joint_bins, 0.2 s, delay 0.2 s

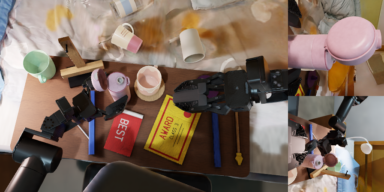R joints -18 -57 21 -133 -38 34 57, 317 -46 357, -8 88 -47, 100 9 0, 0. L joints 18 26 -9 -93 19 -20 -38, 394 122 174, 66 -74 -7, -75 -67 1, 79. Camera 164 24 925, 26 3 -97, 10 -99 0

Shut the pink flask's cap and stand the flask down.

128 128 128 128 128 128 128 0 141 115 128 113 113 135 158 242
